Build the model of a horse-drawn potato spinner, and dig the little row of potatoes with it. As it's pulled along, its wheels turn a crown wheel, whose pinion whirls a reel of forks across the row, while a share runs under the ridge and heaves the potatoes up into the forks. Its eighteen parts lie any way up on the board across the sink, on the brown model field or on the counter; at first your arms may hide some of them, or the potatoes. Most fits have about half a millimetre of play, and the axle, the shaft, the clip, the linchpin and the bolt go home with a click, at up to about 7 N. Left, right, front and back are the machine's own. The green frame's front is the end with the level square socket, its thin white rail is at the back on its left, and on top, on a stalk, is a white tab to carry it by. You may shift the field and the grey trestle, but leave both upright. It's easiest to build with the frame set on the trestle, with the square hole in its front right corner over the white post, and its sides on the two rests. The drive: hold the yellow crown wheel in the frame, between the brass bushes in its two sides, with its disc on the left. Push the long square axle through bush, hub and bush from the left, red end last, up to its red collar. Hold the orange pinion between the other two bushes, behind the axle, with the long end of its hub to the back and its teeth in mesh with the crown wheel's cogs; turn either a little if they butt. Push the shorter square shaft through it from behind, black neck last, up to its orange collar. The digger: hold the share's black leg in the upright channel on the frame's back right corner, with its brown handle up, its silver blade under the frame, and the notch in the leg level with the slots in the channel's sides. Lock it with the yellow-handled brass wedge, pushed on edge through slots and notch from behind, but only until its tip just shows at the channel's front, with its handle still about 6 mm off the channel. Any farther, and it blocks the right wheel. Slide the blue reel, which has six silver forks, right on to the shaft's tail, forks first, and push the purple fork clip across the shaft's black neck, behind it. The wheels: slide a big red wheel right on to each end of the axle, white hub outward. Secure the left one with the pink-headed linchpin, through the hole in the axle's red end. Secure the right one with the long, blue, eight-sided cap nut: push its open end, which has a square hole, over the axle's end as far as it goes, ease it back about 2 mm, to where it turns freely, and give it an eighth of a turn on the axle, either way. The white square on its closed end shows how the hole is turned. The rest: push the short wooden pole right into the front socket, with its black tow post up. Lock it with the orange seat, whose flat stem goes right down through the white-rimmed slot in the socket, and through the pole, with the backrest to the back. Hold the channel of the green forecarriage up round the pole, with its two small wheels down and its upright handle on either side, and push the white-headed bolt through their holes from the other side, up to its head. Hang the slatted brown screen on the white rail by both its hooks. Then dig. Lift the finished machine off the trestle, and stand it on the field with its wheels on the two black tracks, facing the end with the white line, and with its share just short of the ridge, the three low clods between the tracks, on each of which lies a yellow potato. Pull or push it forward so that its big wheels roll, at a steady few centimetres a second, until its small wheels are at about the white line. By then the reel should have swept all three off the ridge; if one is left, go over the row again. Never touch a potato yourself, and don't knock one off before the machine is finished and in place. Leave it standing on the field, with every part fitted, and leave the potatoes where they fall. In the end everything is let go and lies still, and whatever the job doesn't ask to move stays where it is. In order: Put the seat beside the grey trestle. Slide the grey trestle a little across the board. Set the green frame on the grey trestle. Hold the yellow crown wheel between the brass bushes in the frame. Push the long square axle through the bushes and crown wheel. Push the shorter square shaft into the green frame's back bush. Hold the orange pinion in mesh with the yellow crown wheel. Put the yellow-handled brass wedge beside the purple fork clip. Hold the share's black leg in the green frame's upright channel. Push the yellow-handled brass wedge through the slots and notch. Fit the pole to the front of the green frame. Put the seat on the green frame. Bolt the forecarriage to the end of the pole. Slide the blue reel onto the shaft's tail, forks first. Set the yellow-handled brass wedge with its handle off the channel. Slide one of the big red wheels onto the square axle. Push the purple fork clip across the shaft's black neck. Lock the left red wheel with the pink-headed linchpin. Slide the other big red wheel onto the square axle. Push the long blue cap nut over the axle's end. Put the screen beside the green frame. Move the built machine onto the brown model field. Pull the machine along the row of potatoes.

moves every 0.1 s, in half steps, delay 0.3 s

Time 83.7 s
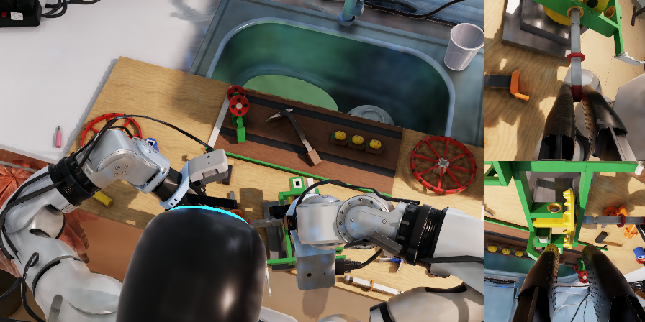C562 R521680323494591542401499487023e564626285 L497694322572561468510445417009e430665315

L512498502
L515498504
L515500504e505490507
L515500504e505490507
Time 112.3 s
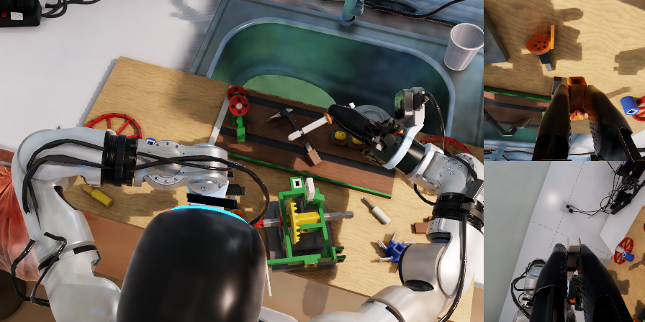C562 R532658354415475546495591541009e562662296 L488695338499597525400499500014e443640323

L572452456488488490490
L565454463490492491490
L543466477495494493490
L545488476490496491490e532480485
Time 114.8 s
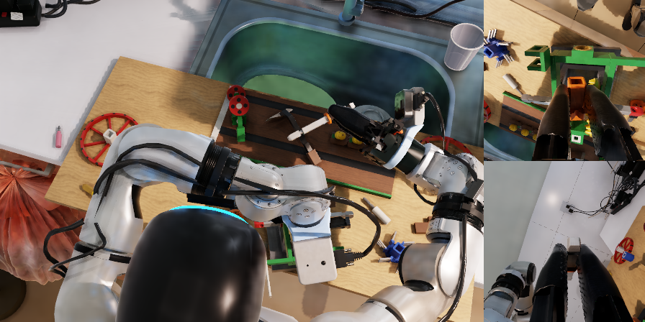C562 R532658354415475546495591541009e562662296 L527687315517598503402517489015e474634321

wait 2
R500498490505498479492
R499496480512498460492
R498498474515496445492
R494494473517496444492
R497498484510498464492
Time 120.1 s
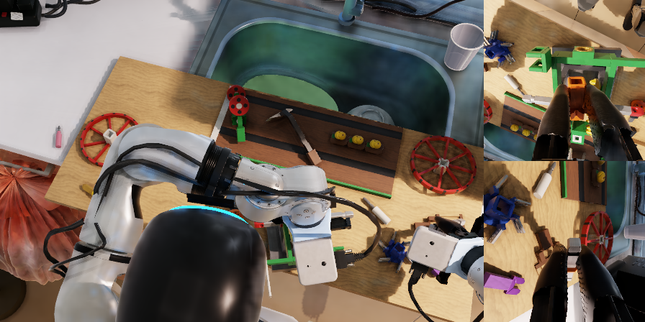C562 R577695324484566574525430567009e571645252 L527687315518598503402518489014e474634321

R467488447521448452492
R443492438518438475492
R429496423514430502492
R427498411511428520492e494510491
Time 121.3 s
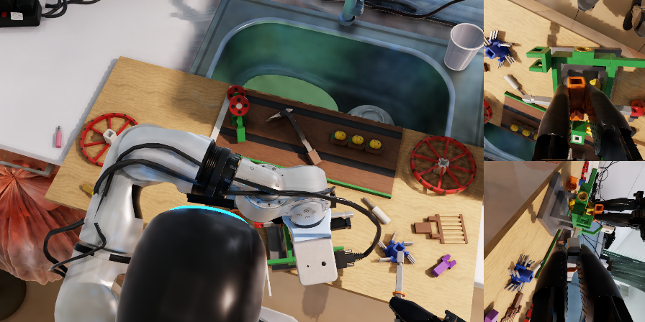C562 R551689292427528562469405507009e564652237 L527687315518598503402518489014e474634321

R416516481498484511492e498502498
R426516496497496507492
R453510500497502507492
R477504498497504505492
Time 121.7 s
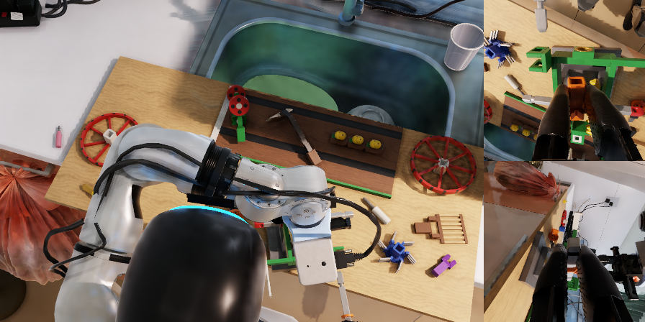C562 R534692285411518541479402497009e564654237 L527687315518598503402518489014e474634321

R493504493495504505492
R495502495497504505492
R497502494497504505492
R499502494496504503492
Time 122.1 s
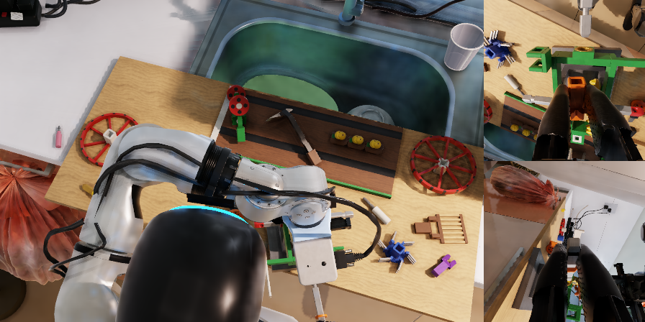C562 R527693286410517540480402496009e563656236 L527687315518598503402518489014e474634321

R499502494
hold
hold
hold
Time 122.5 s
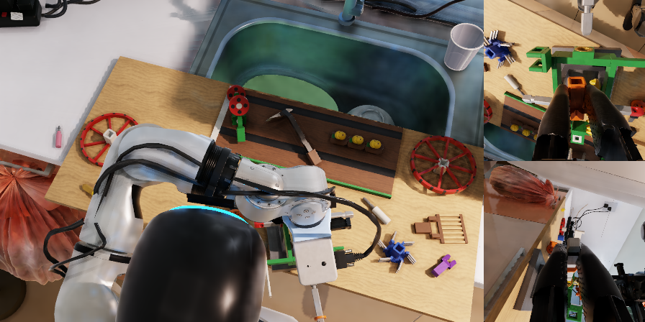C562 R527693285410517540481402497009e563656236 L527687315518598503402518489014e474634321

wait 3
L500504498
L499510494498500498490
L499510494
L497514494
L498516498
L498516500
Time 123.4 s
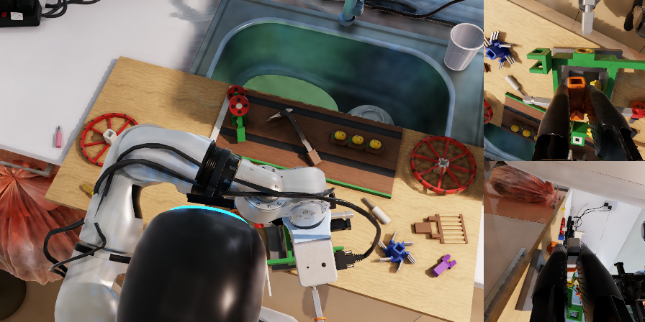C562 R526694285410516541481402498009e563656236 L527687315518598503402519489014e474634321

L498510500
L498506500
L498504500
L498504500
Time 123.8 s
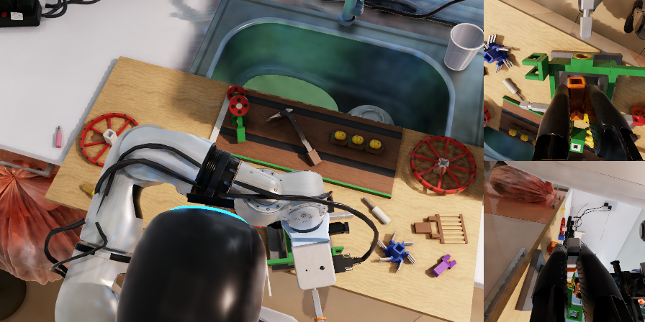C562 R526694285410516541481402498009e563656236 L527689314519598502402519489014e474635322

L500504500
L500504502
hold
hold
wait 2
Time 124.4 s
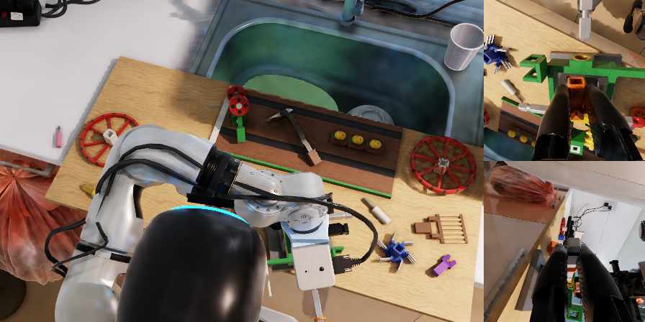C562 R526694285410516541481402498009e563656236 L527690314518598502402518489014e474635322

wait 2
L500502498502500500490
L498504498
L498504498504500499490
L498504500
L498504500
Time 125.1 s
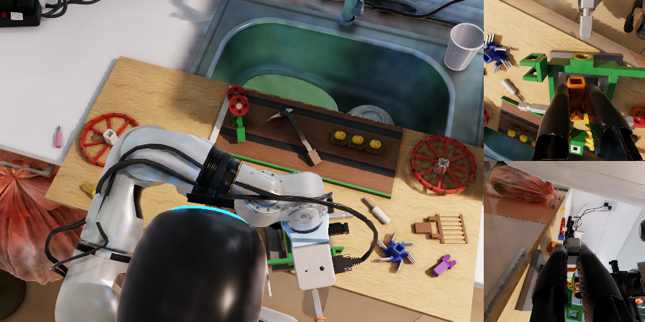C562 R526694285410516541481402498009e563656236 L527690314519598502402519489014e474636322

L498506500
L498506502
L498508502
L498510502
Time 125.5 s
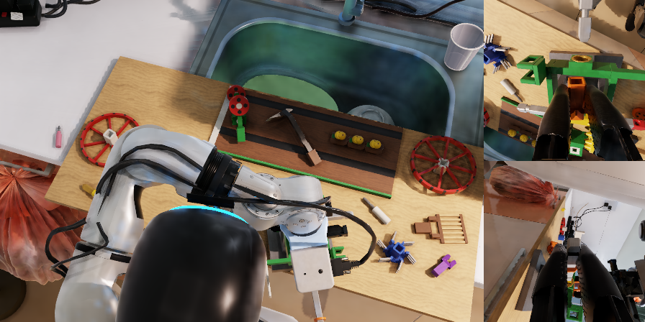C562 R526694285410516541481402498009e563656236 L527691314519598503403519489014e474636322

L496514503
L498514500
L498516502
L498516502
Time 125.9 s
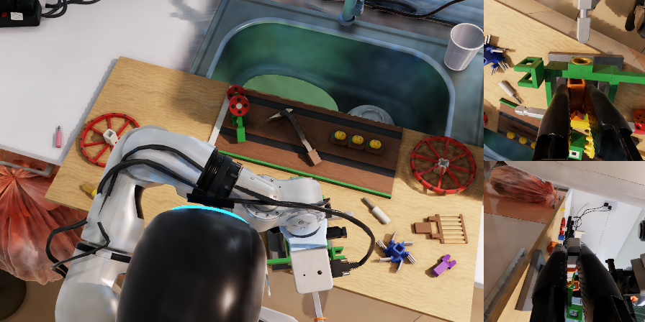C562 R526694285410516541481402498009e563656236 L527692314519598503402519489014e474636322

L498512500
L498506502
hold
hold
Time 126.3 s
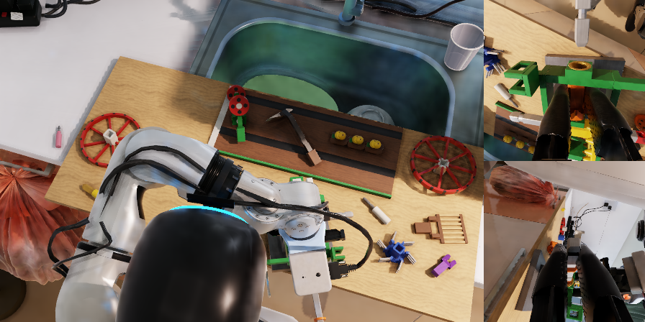C562 R526694285410516541481402498009e563656236 L527695314519598503402519489014e474638322

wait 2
R499500506500500502492
R496500513501502504492
R498502511
R498502511
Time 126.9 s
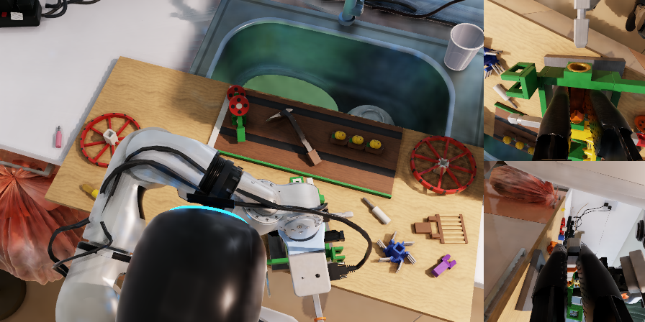C562 R526693285410516541481402498009e563656236 L526695314519598503402519489014e474638322

R498502512
R500500510
R501500504
hold
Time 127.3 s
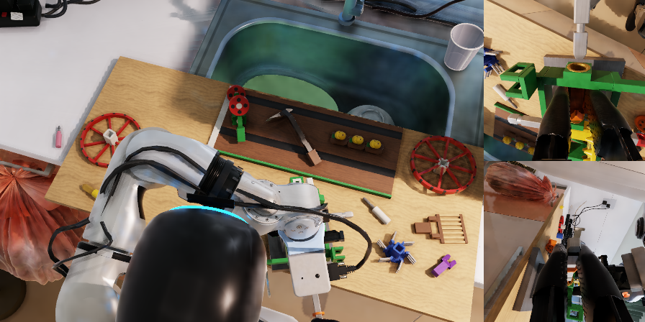C562 R526694287410515542483402497009e563657236 L526695314519598503402519489014e474638322

hold
hold
hold
R500502502
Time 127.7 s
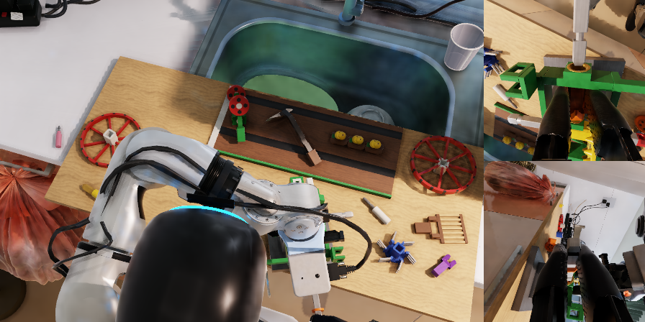C562 R526693288411514542483401497009e563658237 L526695314519598503402519489014e474638322

R499502504
R499500504
R499500504
R499500504
R499500506
R499500508
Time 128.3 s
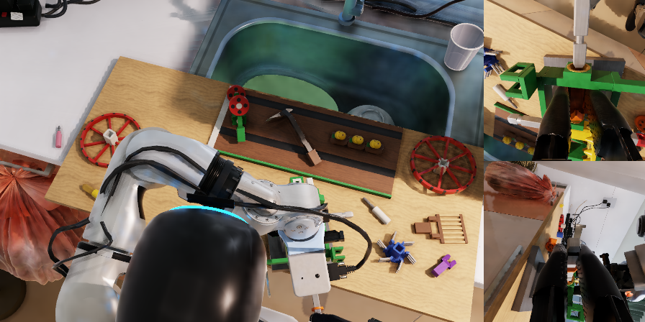C562 R526694288410515542483402497009e564658238 L526695314519598503402519489014e474638322

R500500510
R498500514
R498500514
R498500514
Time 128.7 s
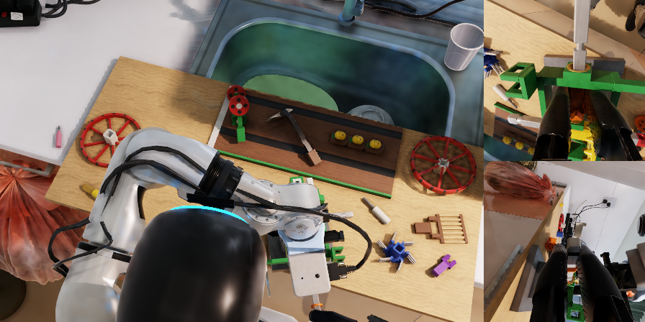C562 R526694290410514542483402497009e564659238 L526695314519598503402519489014e474638322

R498500512
R498500512
R500500500
R500500500500500500492
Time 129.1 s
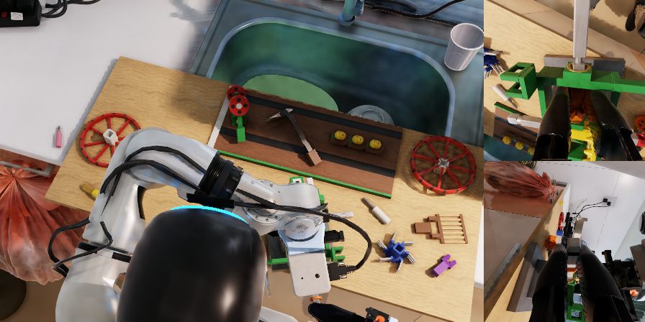C562 R525693292410514542483401498009e565660240 L526695314519598503402519489014e474638322

hold
hold
hold
hold
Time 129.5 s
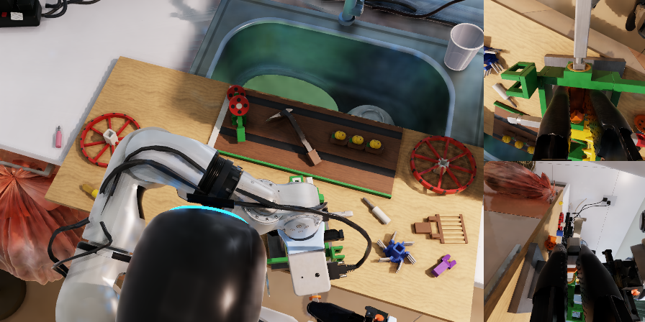C562 R525693292410514542484401499009e565660240 L526695314519598504402519489014e474638322

R501500506
R500500510502498498492
R498500514
R500500500500500500492
R500500500
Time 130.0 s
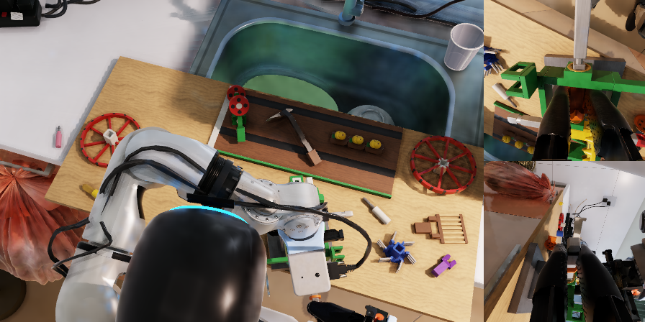C562 R525693293410514541484401499009e565660241 L526695314519598504402519489015e474638322

hold
hold
hold
R499500506502498498492 L498500498
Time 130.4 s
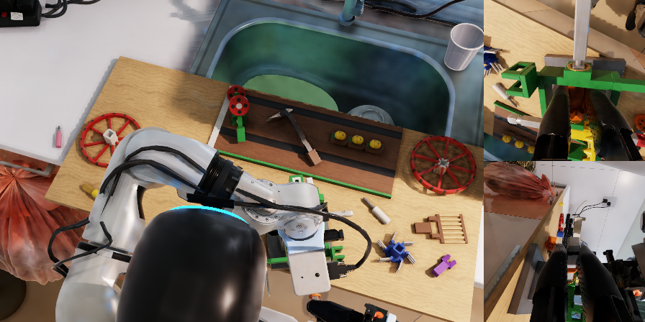C562 R525694293410514541484401499009e566660241 L526695314519598504402519489015e474638322

R498498512 L498498498
R498498514501496496492
R500500500500500500492 L500500500
R500500500500500500492 L500500500
hold
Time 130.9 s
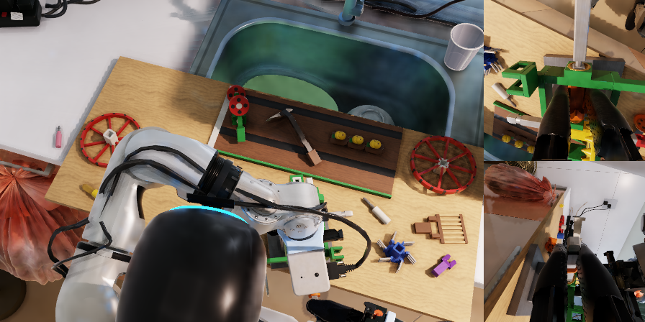C562 R525694293409515539484401500009e566660242 L526695314518598504402519489015e474638322

hold
hold
hold
L500500500500500500514
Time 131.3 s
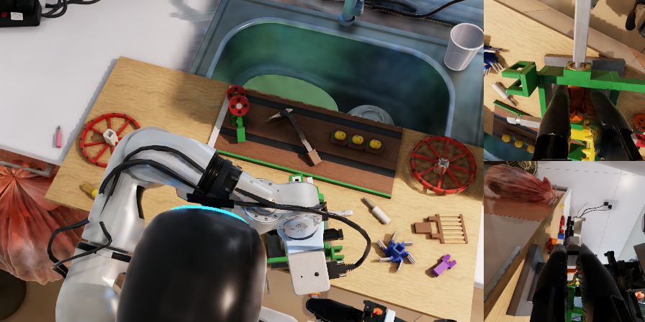C562 R525694294409515538483401500009e566660243 L526695314519598504402519489015e474638323

L500500500500500502506
hold
hold
hold
hold
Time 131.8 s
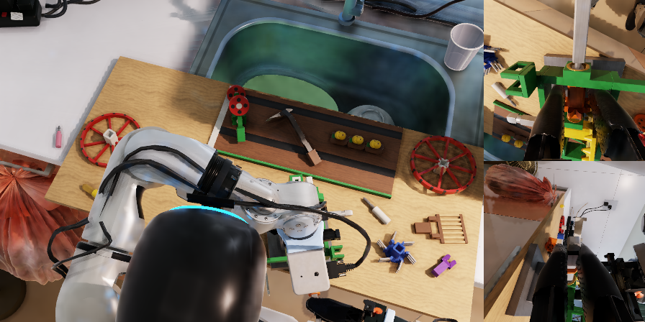C562 R525694294409515538483401499009e566660243 L526695315519598504402519489021e474638323

hold
L498494500
L498488502
L496484503
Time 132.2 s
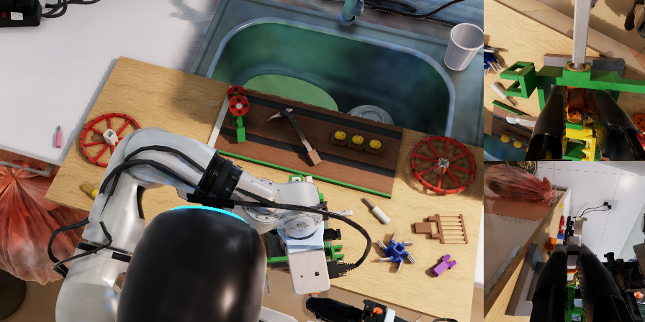C562 R525693294409515538483401499009e566660243 L526695315518598504402519489020e474638322

L498480502
L498480502
L498480500
L496480503
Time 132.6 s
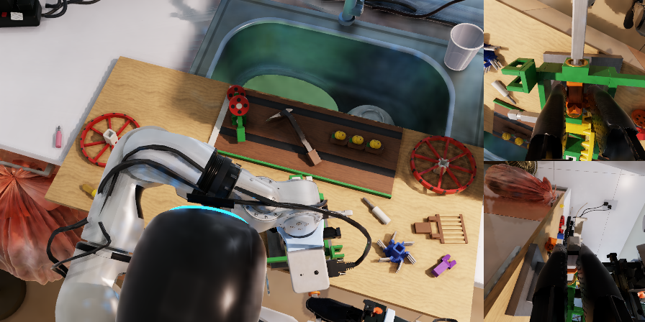C562 R525693294409515538483401499009e566660243 L525694315518598505402518489020e474637322

L498484502
L498484500
L498484500
L498480502
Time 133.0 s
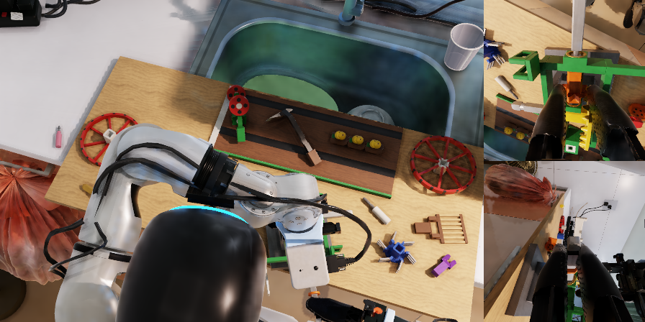C562 R525693294409515538483401499009e566660243 L525691316518598505402518489020e473635322

L496480503
L496480503
L499480504
L498480502
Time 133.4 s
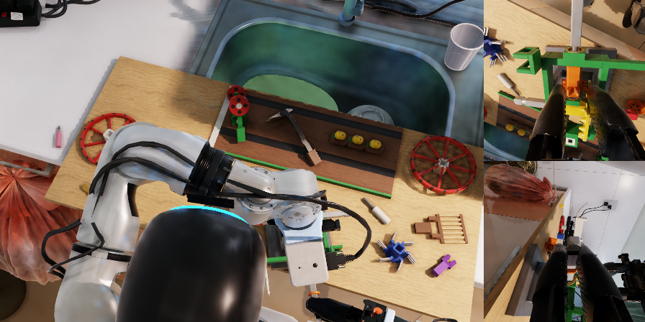C562 R525693294409515538483401499009e566660243 L524688316517598505402518489020e472634322

L498484502
R500500502502498498492 L500488502
R499500504501498496492 L500494502
R499500508 L500496502
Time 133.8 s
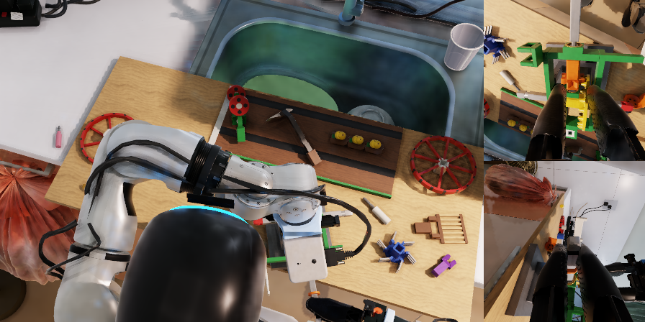C562 R525693294409515538483401499009e566660243 L524685316517598505402518490020e471633322

R500500510502500498492 L500496502
R498500512 L500496502
R498500514
R499500516
